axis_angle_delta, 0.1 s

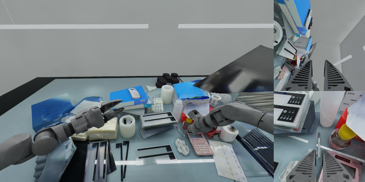R 428 -319 37, 44 17 -88, 35 -94 0, 22. L 365 116 333, 63 -78 2, 14 13 98, 41. Base. Camera -115 26 699, 87 0 -50, 0 -100 0

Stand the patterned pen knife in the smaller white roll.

right position: 1.0 0.4 -1.4; rotation: 0.34 0.10 0.93 0.2; gripper: 2.1
left position: 0.0 0.0 0.0; rotation: -0.91 0.41 0.06 0.1; gripper: 4.2
base: 0.0 0.0 0.0
